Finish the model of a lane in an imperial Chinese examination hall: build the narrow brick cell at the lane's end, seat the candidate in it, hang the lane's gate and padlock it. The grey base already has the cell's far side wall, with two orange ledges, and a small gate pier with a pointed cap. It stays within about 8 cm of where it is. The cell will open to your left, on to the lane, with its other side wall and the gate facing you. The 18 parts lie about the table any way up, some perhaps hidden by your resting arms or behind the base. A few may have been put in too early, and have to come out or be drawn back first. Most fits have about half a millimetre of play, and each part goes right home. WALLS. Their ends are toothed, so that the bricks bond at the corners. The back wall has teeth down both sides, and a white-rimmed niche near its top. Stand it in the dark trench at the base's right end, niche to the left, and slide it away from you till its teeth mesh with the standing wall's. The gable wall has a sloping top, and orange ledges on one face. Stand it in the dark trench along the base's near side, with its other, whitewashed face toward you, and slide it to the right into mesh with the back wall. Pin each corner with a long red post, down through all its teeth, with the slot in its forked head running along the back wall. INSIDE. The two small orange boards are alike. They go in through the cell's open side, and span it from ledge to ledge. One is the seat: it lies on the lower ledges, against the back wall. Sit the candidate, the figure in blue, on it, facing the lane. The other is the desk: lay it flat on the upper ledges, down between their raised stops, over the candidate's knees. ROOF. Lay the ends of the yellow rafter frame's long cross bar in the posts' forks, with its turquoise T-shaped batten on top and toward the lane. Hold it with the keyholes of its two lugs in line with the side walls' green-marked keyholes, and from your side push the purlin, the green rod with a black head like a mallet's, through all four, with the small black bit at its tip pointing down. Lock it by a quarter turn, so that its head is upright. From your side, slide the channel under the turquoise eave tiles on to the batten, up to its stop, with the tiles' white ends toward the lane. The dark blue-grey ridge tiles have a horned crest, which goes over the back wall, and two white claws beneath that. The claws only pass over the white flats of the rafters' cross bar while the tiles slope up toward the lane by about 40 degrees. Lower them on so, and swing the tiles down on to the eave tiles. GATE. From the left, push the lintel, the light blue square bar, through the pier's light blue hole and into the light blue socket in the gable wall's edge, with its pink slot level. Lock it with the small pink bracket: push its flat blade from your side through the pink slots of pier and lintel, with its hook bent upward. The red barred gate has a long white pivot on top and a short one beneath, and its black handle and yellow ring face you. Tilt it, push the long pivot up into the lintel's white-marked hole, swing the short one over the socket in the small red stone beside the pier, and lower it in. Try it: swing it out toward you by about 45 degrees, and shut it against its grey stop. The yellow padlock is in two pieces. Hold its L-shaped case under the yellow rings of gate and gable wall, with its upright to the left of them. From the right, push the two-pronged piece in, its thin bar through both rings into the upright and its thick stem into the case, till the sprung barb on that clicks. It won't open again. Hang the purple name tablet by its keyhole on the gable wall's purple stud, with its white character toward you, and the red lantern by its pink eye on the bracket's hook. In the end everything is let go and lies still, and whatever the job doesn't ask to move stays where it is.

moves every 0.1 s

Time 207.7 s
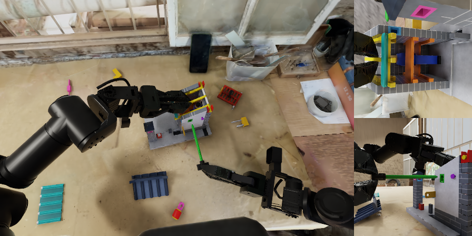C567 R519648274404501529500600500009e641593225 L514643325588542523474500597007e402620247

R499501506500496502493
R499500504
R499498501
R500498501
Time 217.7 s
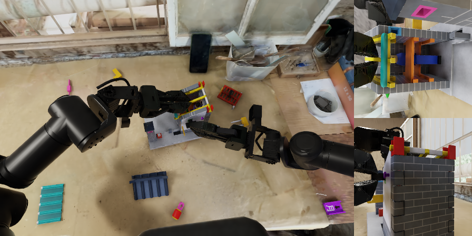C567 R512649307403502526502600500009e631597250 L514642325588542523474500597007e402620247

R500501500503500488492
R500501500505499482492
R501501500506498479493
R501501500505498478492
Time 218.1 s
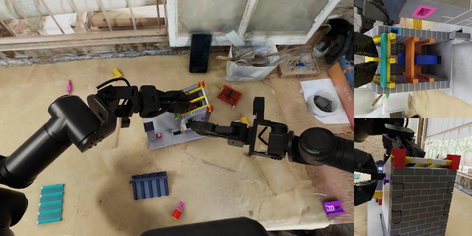C567 R511649307406524525527596507009e633592247 L514642325588542523474500597007e402620247

R501501500505499478492
R501501500506499479492
R501501500506499479492
R501501500506500478492
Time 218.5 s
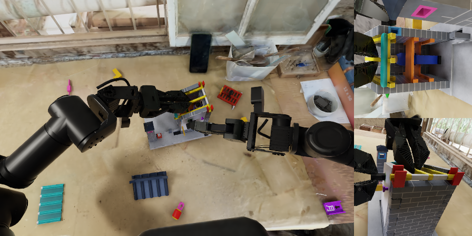C567 R512650307418550527555582514009e634588247 L514642325588542523474500597007e402620247

R501500499506500478492e496497508
R501500499506499479492e494498512
R500500499505499480492
R500500499505500479493
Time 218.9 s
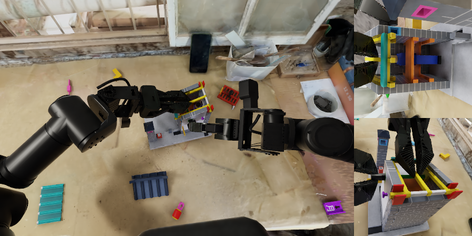C567 R513650307437571532577560520009e630586253 L514642325588542523474500597007e402620247

R500500499506500478493
R500500499506499478493
R500500499506499478493
R499500500506499479493
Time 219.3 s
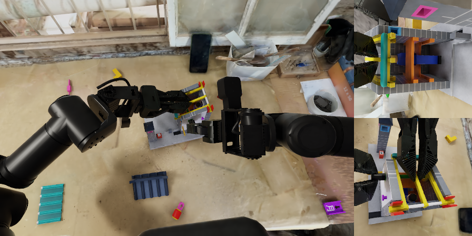C567 R513651307461584538592532523009e621582264 L514642325588542523474500597007e402620247

R499500499506499479493e468495532
R499500500505499478493e464495532
R499500499504499480493
R499500500504499483493
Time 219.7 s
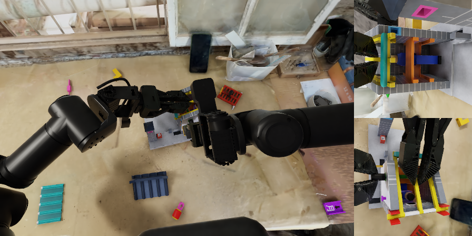C567 R514651307487589544597502525009e608579276 L514642325588542523474500597007e402620247

R499500500504499488493
R498500499503499493493e481481508
R498500499501499497493e490483503
hold
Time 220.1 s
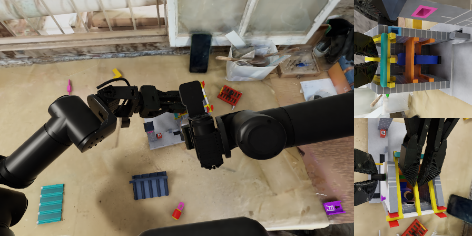C567 R514651307495588547597492525009e601574279 L514642325588542523474500597007e402620247

hold
hold
hold
R499500500500499500514 L500499500500500500514
R499500500500499500512 L500499500500500500512
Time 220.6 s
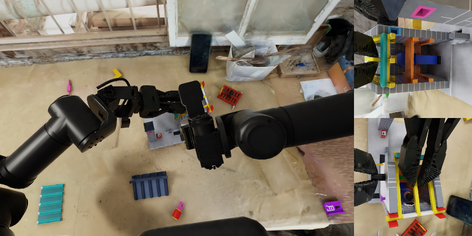C567 R513651307494588547596492526013e601574279 L514643325587543523474500597011e402620247

R500500500500500500510 L500499500500500500509
R502501499 L501497501
R502501499 L501497501
L501497500
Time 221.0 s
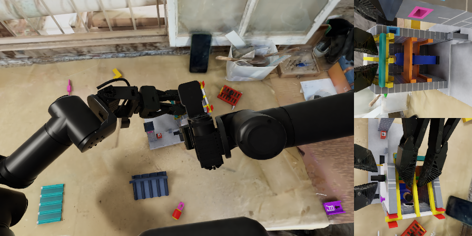C567 R513651307494588547596492526020e601574279 L514643325587543523474500597017e402620247

L501497500
L501498500
R501498498 L497497500
R501495496 L494496499
R500490495 L490495498
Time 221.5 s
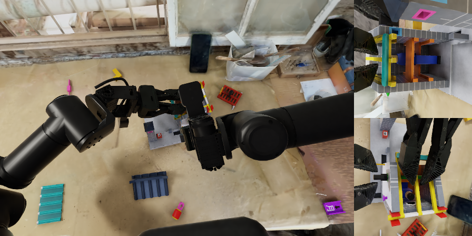C567 R514650306495588546596492526020e601572279 L512642325588542523474500597017e401619246

R500487495e498477496 L488495497
R500484494e498471494 L485493496
R501480494 L483493495
R499484495 L486495497
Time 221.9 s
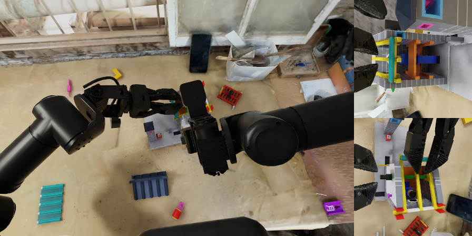C567 R514645303495589546596492525020e601565277 L507639324587542523474500597017e397617244

R500488496 L490497498
R500494498e499487496 L495499498
R499497500e498489497 L497500499
R500498501 L499501498
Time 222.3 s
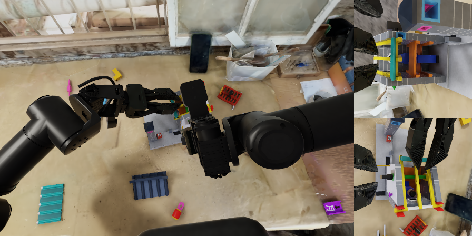C567 R514642302495588547596492525020e601562276 L505638323587542524474500597017e396616242

hold
hold
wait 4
R499497499499498500500
R499494498498496499500
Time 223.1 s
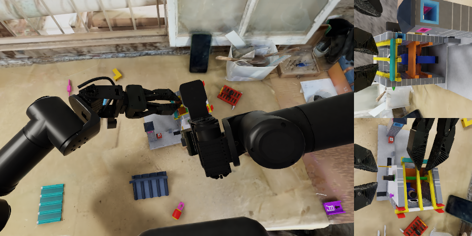C567 R514642301494589545596492528020e602561275 L505638323587542523474500597017e396616242

R502486497496490498500 L498500498500498502540
R505480495494485498500 L495499496499496504540
R515476496497482499500e524488479 L485498487498490508540
R524476495499480500500e530493474 L477496481498485512540
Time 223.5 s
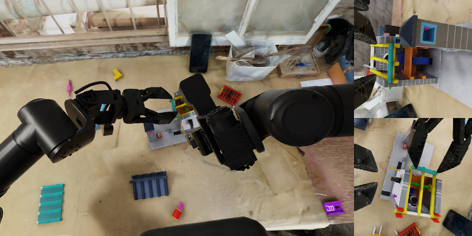C567 R518636297487592536585492551020e608558270 L501639319581550531463501593059e393613239

R531481491504477499500 L466497471496484515531
R531486489508475500500 L459498467494484515521
R527491484509475498500 L451502467492486515509
R524492486510478496500 L447506466490488515500
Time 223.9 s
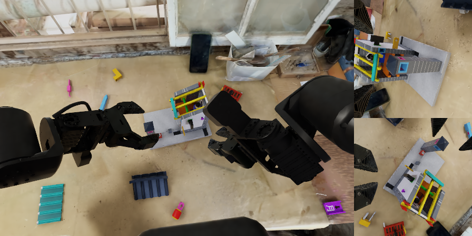C567 R529632291476589538561483577020e621560259 L484640305560570539444503583086e386604232

R518490489508482496500 L443509469489489514500
R516489491506486496500 L443510471488490513500
R511490496505491497500 L442514472487489513500
R507493498504494498500 L442517473487489513500
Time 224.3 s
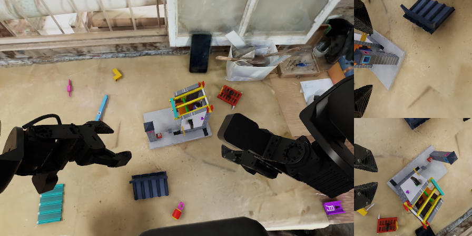C567 R535629287474588540545474586020e625561253 L462646291540586531431506573086e382595224

R503496500502497499500 L441519473488487512500
R501498501 L442520473488485512500
L442522471489482512500
L444523471491481511500
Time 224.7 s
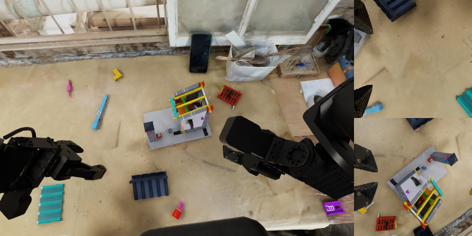C567 R535628287473588540543473586020e626561253 L439654280519595524416503554086e379589213

L444524468492478510500
L445525464492476510500
L446524461492475510500
L448523459492474509500
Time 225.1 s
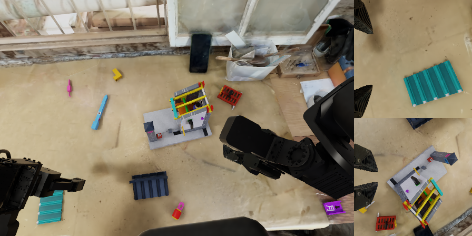C567 R535628287473587541543473586020e626561253 L417663267498598517403495522086e379580197

L455520459491475508500
L461518460491477507500
L471515468491481505500
L479511474492483504500
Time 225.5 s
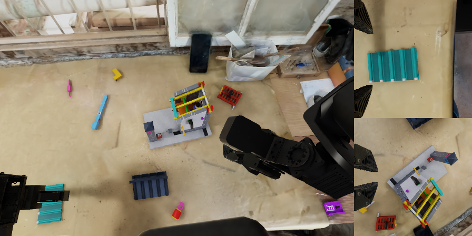C567 R535628287473587541543473586020e626561253 L403669253487599504401487492086e381573188

L488508484494489503500
L493505490496493502500
L498503496498497501500
L499502498
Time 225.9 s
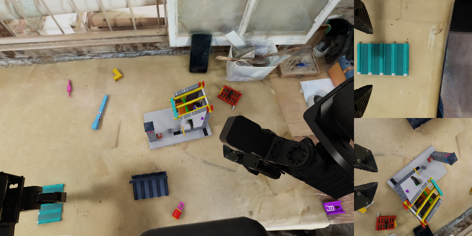C567 R535628287473587541543473586020e626561253 L400670250484599498403484484086e381572188

hold
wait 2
L500507499
L499512499
L498516498
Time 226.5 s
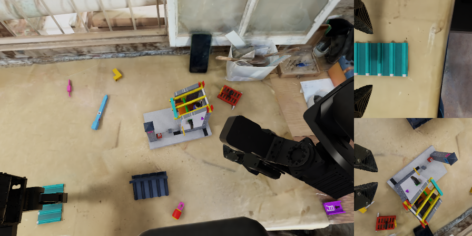C567 R535628287473587541543473586020e626561253 L400673250484599498403484485086e381573189

L497517498
L498515498
L499513499
L499510500
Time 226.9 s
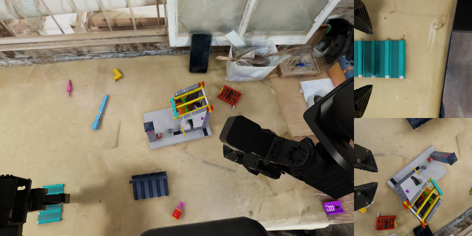C567 R535628287473587541543473586020e626561253 L399679249484599498403484485086e380575190

L499508499
L500504500499499500468
L500502500499499500468
L500500501500500500472
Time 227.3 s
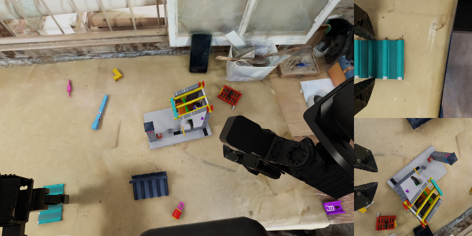C567 R535628287473587541543473586020e626561253 L399681249484599496403484484068e380576191

L499500501501500500486
L500500500500500500486
L500500500500500500486
hold
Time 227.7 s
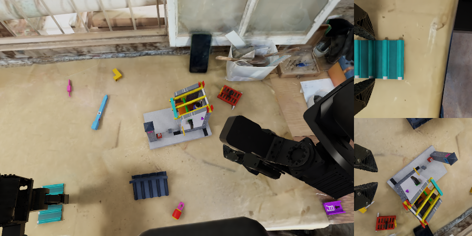C567 R535628287473587541543473586020e626561253 L399681249484599497403484484068e380575191

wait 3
L500494500
L500489500
L500483503501500499490
L502480505
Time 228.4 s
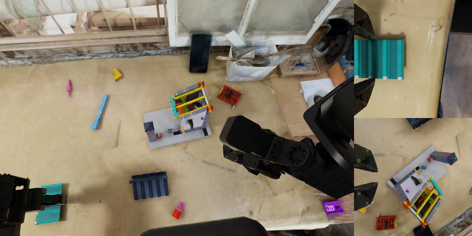C567 R535628287473587541543473586020e626561253 L399676249486599497402485484068e380575190

L512481516502501493490
L521485525502503488490
L531481536502504483490
L539476541502505480490
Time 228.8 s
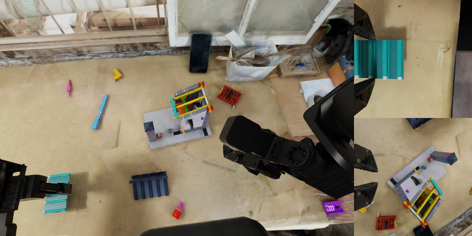C567 R535628287473587541543473586020e626561253 L410669259505600498401505489068e379579196

L544472542502506480490
L547471539500507481490
L551471535499509483490
L554472530499510485490
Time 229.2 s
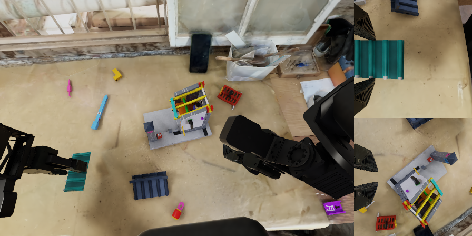C567 R535628287473587541543473586020e626561253 L430657273530595495405530499068e379592212

L557471525499511488490
L558472521498511491490
L560473516497511494490
L560472513498511497490
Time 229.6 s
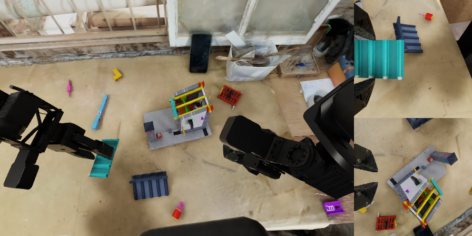C567 R535628287473587541543473586020e626561253 L453646281540591486410541511068e386601232

L561472511499508501490
L561472510499505504490
L561474512501497507490
L560478515502490509490
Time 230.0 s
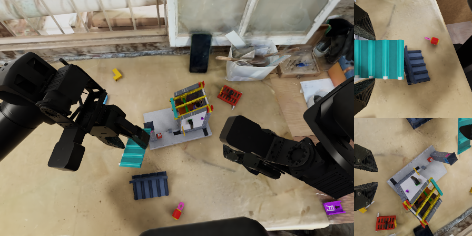C567 R535628287473587541543473586020e626561253 L477637286533593484407534509068e396601249

L559490519504485506490e523480531
L557502522506482503490e521483525
L547513522506482502490
L544517518505485499490
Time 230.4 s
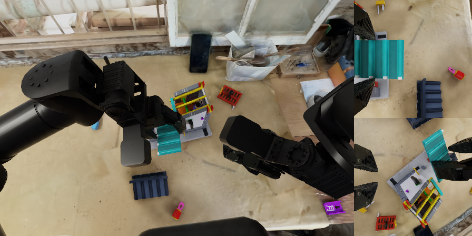C567 R535628287473587541543473586020e626561253 L499638296531595500406531487068e404597259

L534518514503489498490
L527517510502492498490
L517512507502494499490
L511508503501497500490
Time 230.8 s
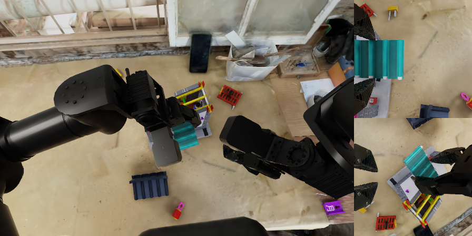C567 R535628287473587541543473586020e626561253 L508644301533594508409534477068e409600263

L505504501
L502502500
Le499496500
Le499496500
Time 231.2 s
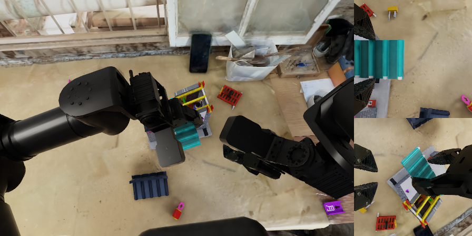C567 R535628287473587541543473586020e626561253 L509645301533594508409534477068e410600263

hold
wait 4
L500501500
L500502501500499499490
L501502502
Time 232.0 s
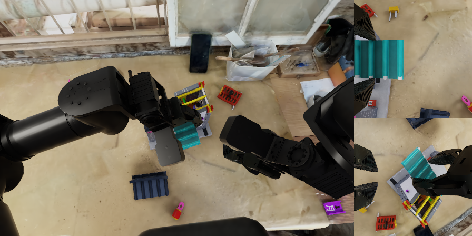C567 R535628287473587541543473586020e626561253 L509645302533594508409534476068e409600263

L501503501
L501503501
L502504500
L502503501
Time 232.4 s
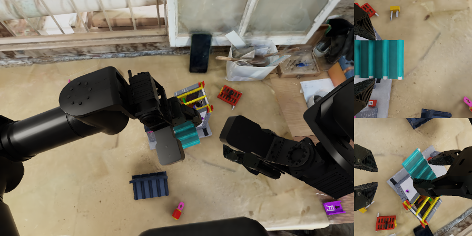C567 R535628287473587541543473586020e626561253 L509646303533594509409534476068e409600263

L501502501
L501501502
L500501502
L500500502
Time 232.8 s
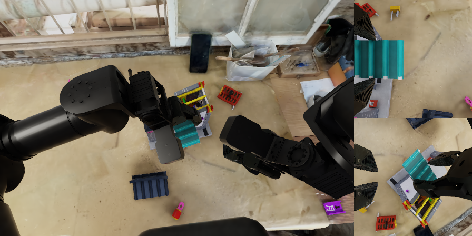C567 R535628287473587541543473586020e626561253 L509646303533594508409534476068e409600263

L500500503
L500500503
L501500503
L501500502
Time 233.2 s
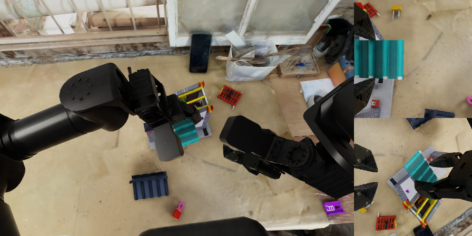C567 R535628287473587541543473586020e626561253 L508646305533594508409534476068e410600263

L501500502
L500501503
L500501503
L500501502
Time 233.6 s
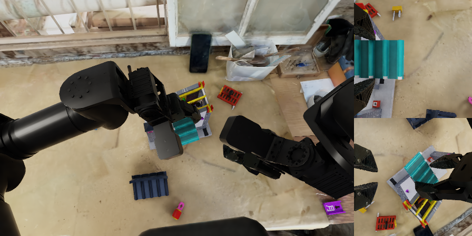C567 R535628287473587541543473586020e626561253 L508646305534594508409535476068e410600264

hold
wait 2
L500500502
L499500504
L499500505
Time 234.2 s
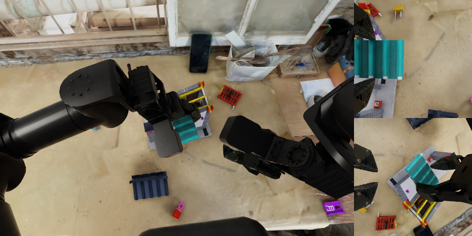C567 R535628287473587541543473586020e626561253 L508646307534594508409535476068e410600264

L499500505
L499500505499501500490
L499500505
L499500507
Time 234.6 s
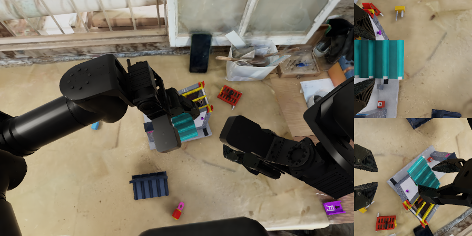C567 R535628287473587541543473586020e626561253 L507646309534594507409535477068e411600264

L499500507
L498500508
L498500508
L498500509
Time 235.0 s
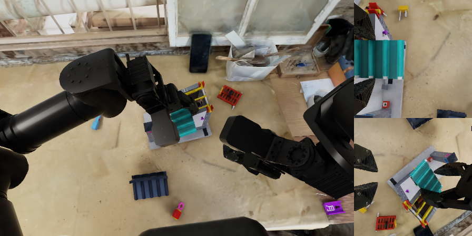C567 R535628287473587541543473586020e626561253 L506646312534594507409534477068e412599265

L498500509
L498500509
L498500509
L498501509
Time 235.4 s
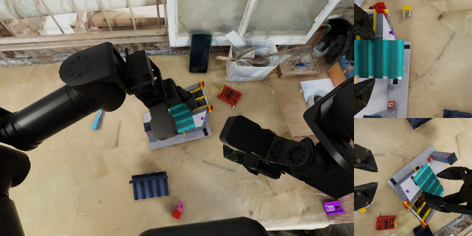C567 R535628287473587541543473586020e626561253 L505646316534594507409534477068e413599266

L498501509
L498500510
L498500510
L499500508
